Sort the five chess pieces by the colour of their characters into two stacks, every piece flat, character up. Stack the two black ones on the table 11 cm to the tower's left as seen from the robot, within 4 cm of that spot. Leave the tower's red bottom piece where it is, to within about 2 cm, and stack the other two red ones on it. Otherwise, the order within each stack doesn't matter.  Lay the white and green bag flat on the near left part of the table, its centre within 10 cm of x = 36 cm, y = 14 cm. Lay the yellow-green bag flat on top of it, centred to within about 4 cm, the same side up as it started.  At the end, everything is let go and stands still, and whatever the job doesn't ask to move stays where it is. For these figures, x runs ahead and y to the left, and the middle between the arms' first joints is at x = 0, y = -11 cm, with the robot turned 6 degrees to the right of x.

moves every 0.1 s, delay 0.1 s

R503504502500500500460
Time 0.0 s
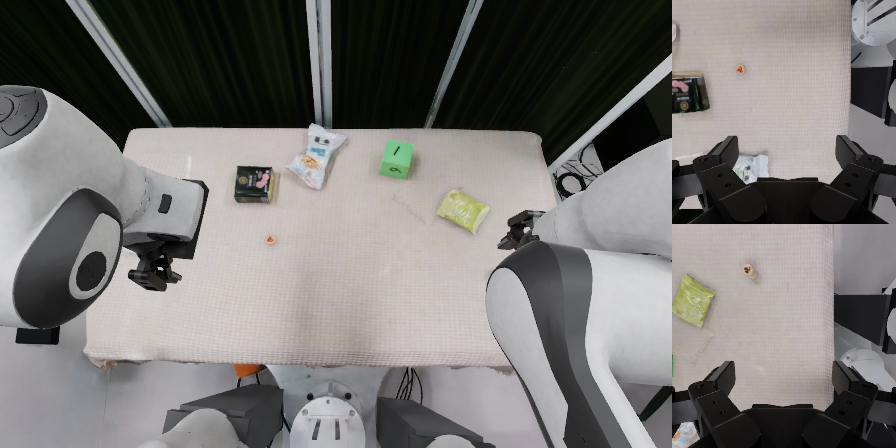C569 R566638281500600501492501400085e555554162 L442638293500600501490501401085e429554174

R505508503500500500460
R513519508500500500462
R520531512500499500472
R527541514499499500482
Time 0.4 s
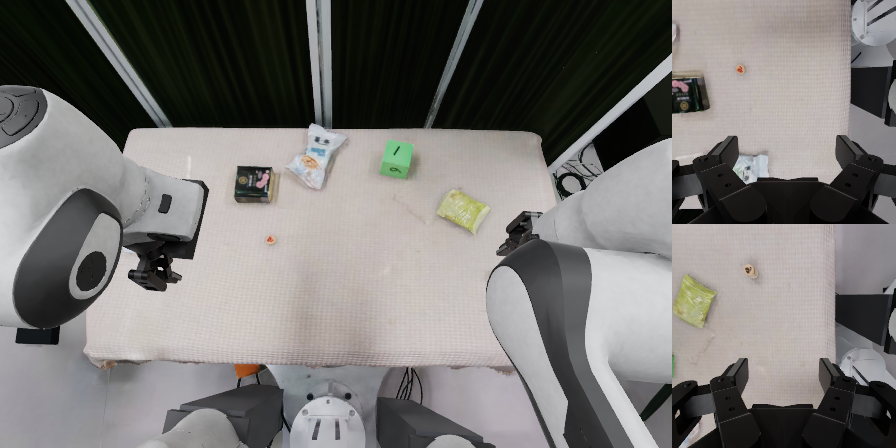C569 R567639282500600501492501400058e555553164 L442638293500600501490501401085e429554174

R532547515499498499491
R533549515
R526537511
R525536511
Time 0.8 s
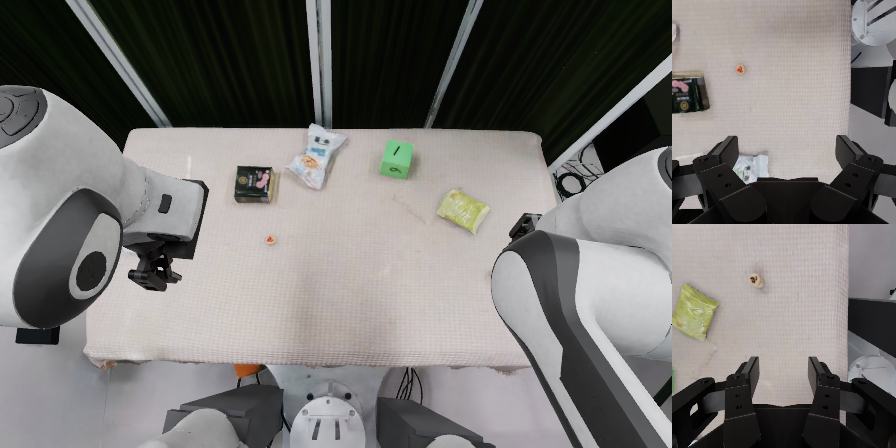C569 R574650287499600501491501400044e556550173 L442638293500600501490501401085e429554174

R526536512
R529540514
R526536510499497499500
R526539510498497499500
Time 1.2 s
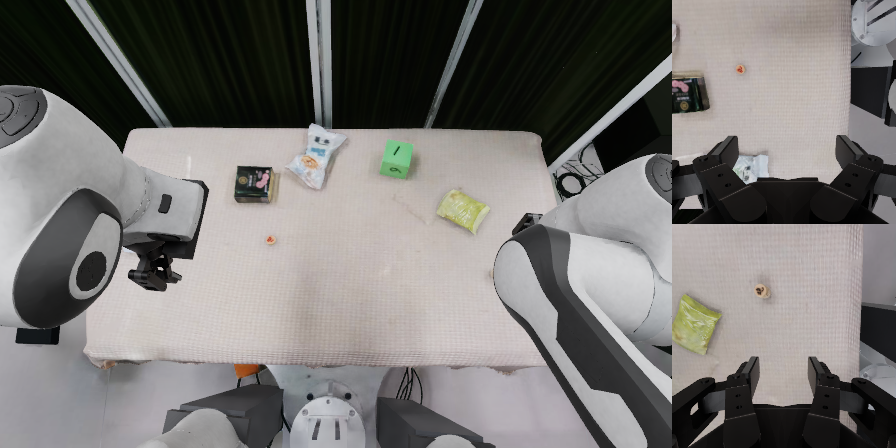C569 R580659290499600501492501400044e558547183 L442638293500600501490501401085e429554174

R527540512499497499500
R530542515499497499500
R526535513499497499500
R526538513499498499500
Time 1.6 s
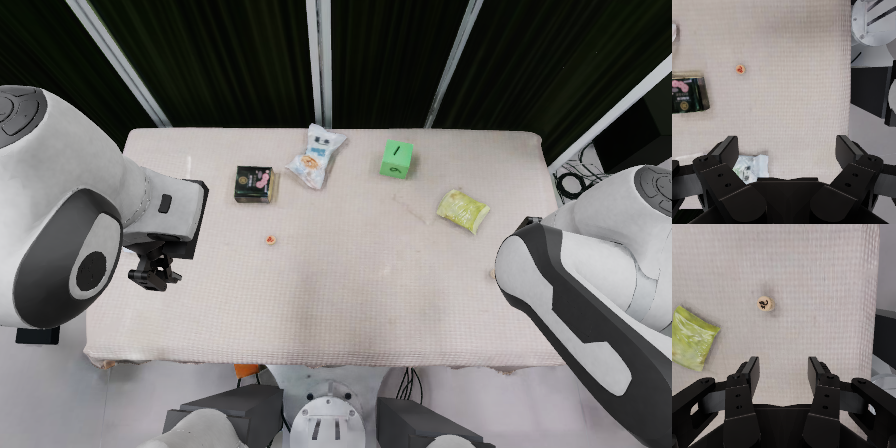C569 R586670293499600501492501400044e561546194 L442638293500600501490501401085e429554174

R524539514
R523541513
R520536511
R517533510
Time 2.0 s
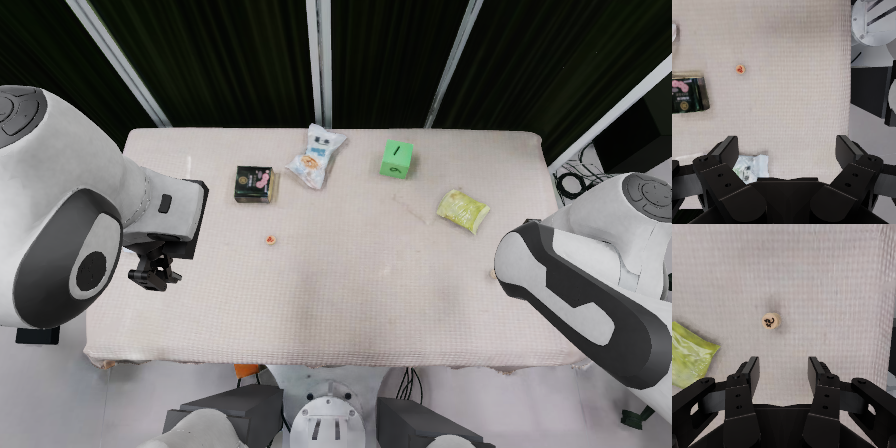C569 R592679296500600501493501400044e563546205 L442638293500600501490501401085e429554174

R514528509
R512525509
R510521507
R509519506
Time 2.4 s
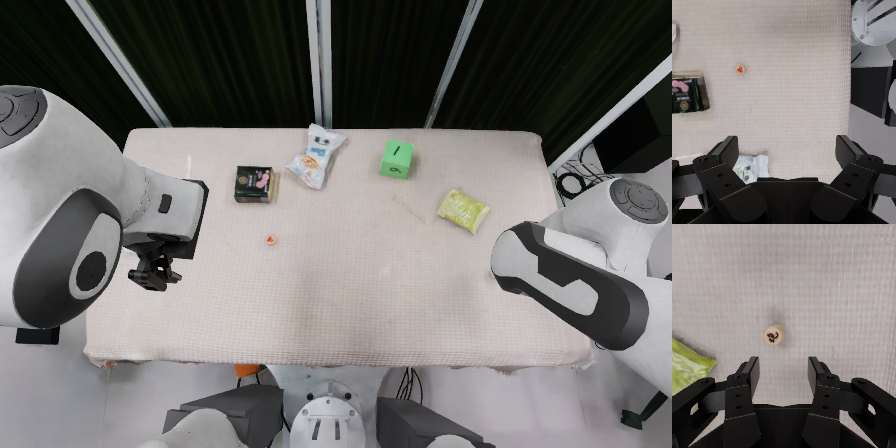C569 R595687297501600500493500400044e565547214 L442638293500600501490501401085e429554174

R508516505
R507512504
R506511504
R506511504
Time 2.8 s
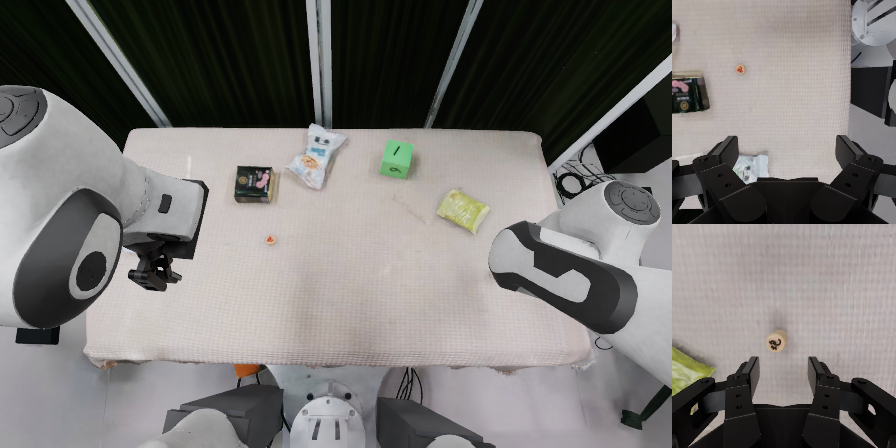C569 R596690298501600499493500400044e566549219 L442638293500600501490501401085e429554174

R506513504
R506512503
R506510503
R505508502
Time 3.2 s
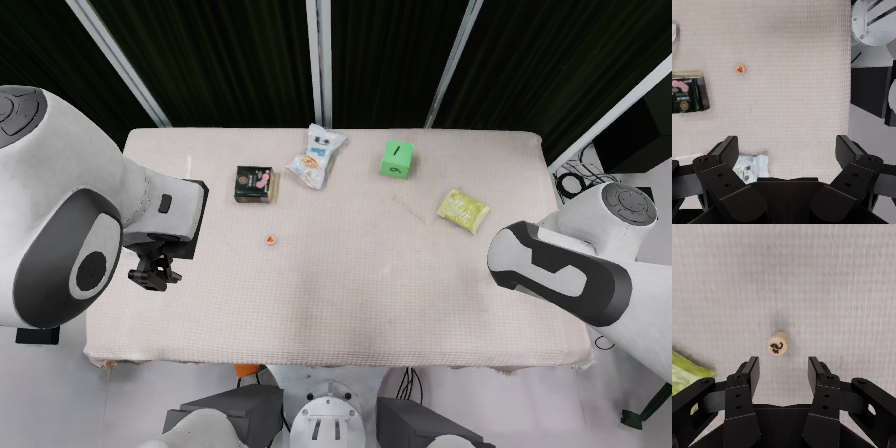C569 R596692299500600500493500400044e566549221 L442638293500600501490501401085e429554174

R504506502
R504504502
R504504502
R504504502
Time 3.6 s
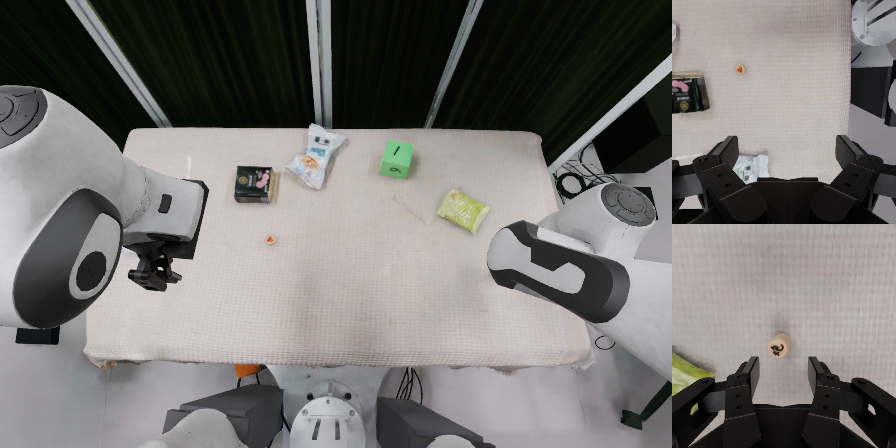C569 R597693299500600500494500400044e567549222 L442638293500600501490501401085e429554174

R503503501
R501502501
hold
hold
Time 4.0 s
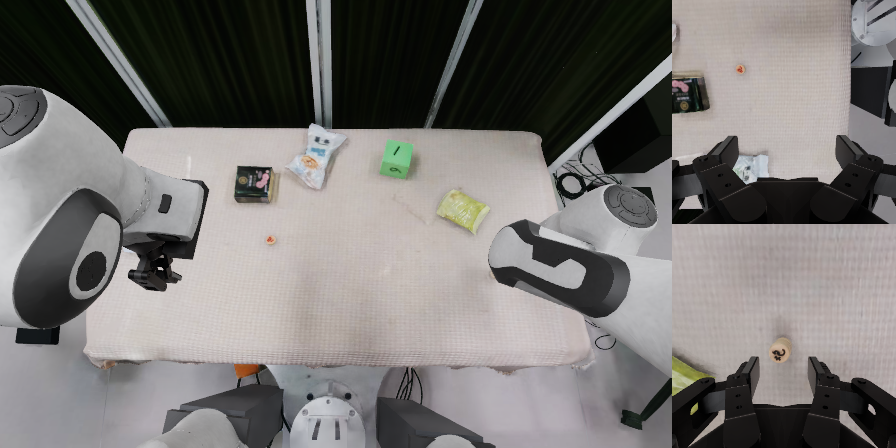C569 R598694299500600500494500400044e567550223 L442638293500600501490501401085e429554174

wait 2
R499501501
R499504502
R500510503
R500515504
R500515504
R499516503
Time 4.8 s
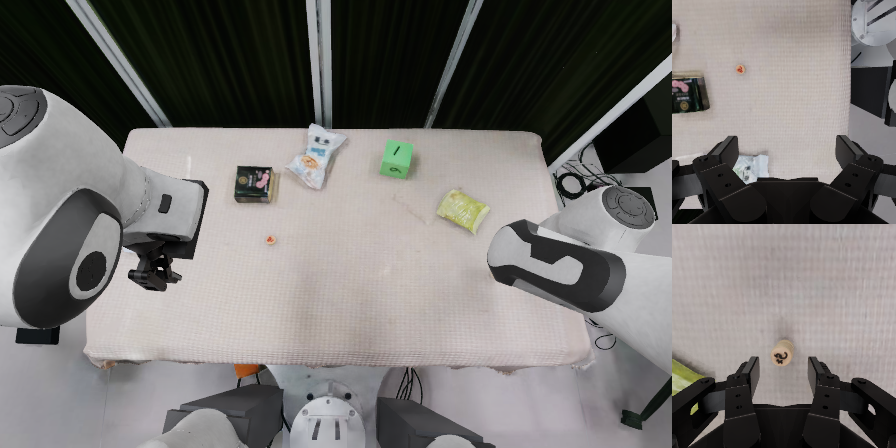C569 R598696300500600501494501400044e567551225 L442638293500600501490501401085e429554174

R498514503
R498512503
R498511502
R498509502
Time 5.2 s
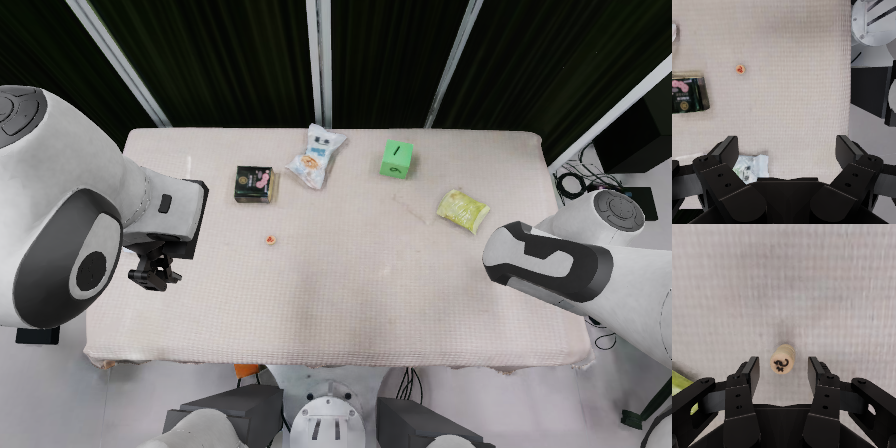C569 R599700300500600500494500400044e568552229 L442638293500600501490501401085e429554174

R498509502
R498509502
R498506502
R498504502
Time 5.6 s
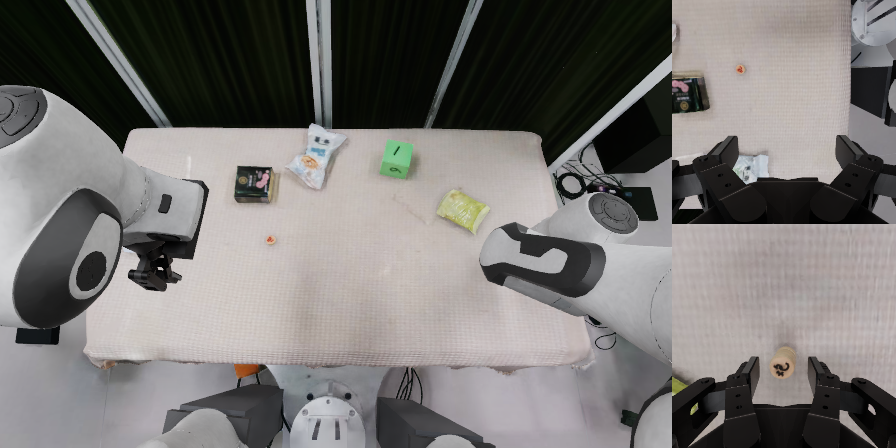C569 R598702300500600500494500400044e568553231 L442638293500600501490501401085e429554174

R498502502
R498501502
R498501501
hold
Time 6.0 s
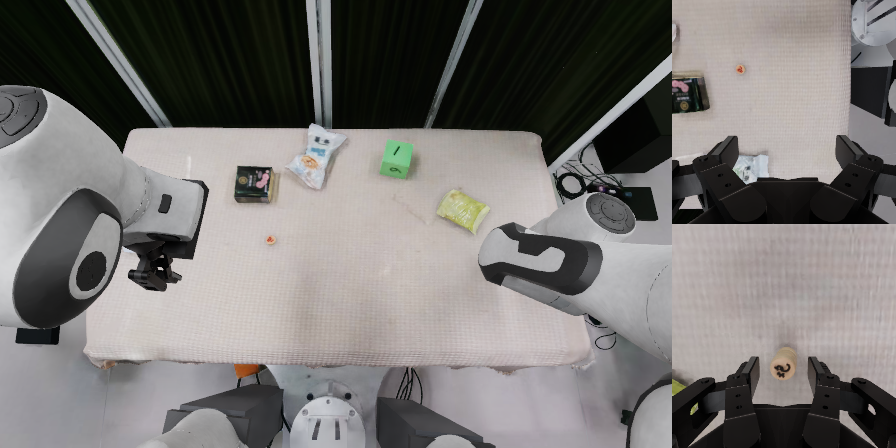C569 R598703300500600500494500400044e568554232 L442638293500600501490501401085e429554174

hold
hold
R500500500500499500469
R500500500500499500469
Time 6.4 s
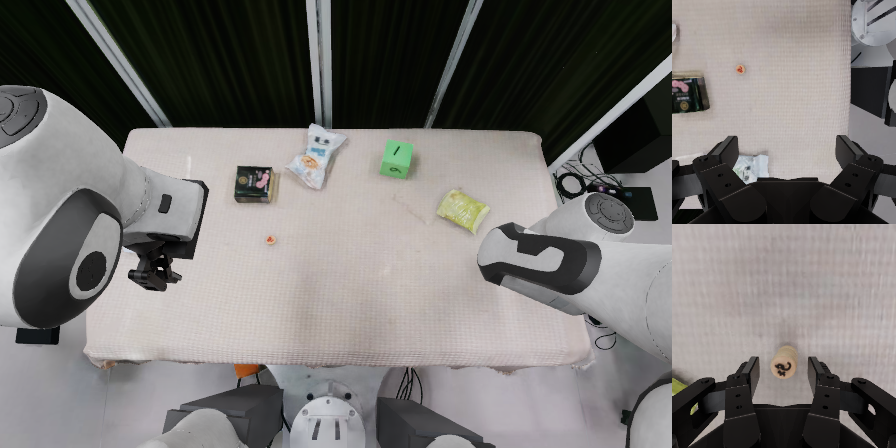C569 R598703301500600500494500400042e568554232 L442638293500600501490501401085e429554174

R500499500500500500472
R500499500500500500482
R500499500500500500491
R500500500499500500491
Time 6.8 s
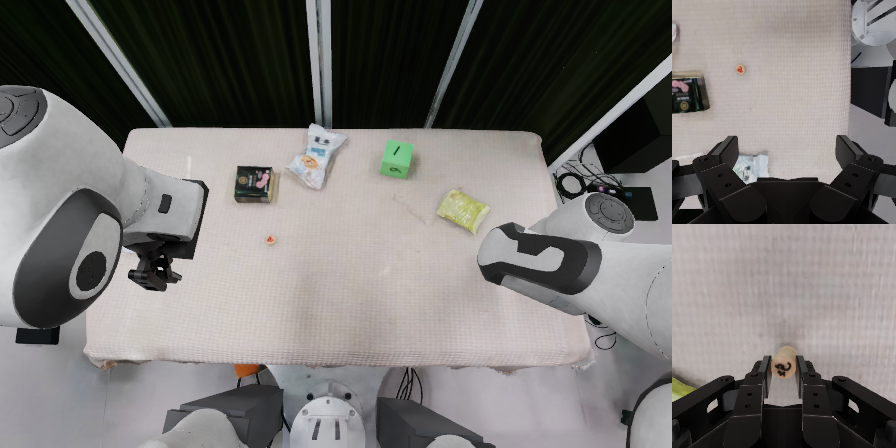C569 R598703301500600500495500400022e569554232 L442638293500600501490501401085e429554174

R500500500499500500491
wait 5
R500499499
hold
hold
R500494499
R500490499
R492483499
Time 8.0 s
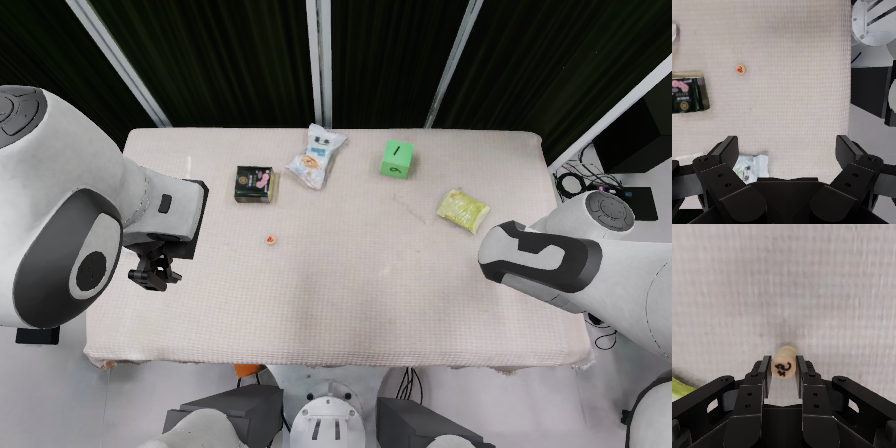C569 R598703301499600499495499400022e568554232 L442638293500600501490501401085e429554174

R484477498
R469478497
R456482495
R450488492
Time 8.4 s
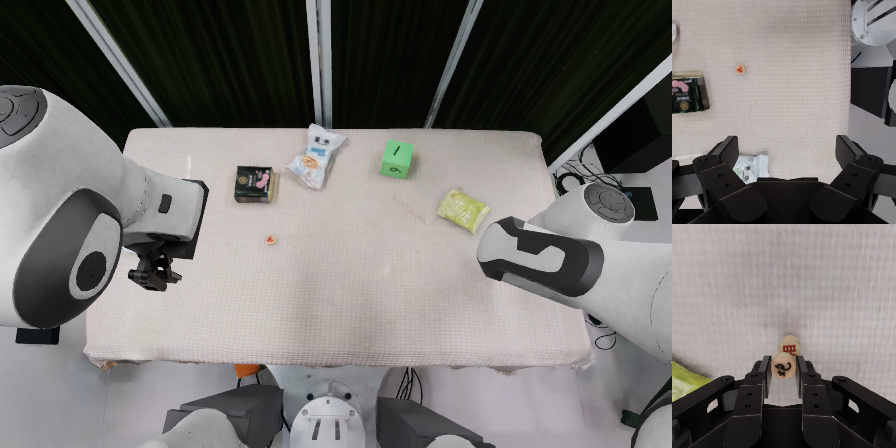C569 R594699302499600499495499400022e567552230 L442638293500600501490501401085e429554174

R446495489
R447498488
R451499489
R466498491
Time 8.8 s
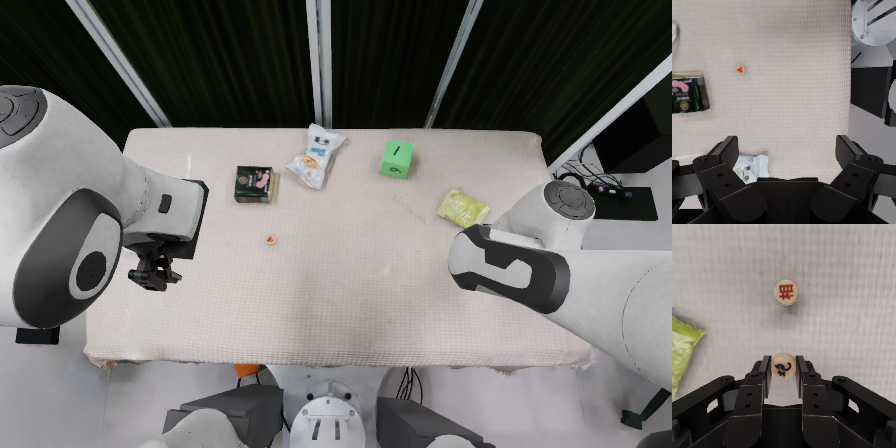C569 R579699301499600497496497400022e563551227 L442638293500600501490501401085e429554174

R479507493503501499490
R490513495504501498490
R494518495504502498490
R495521496503502499490
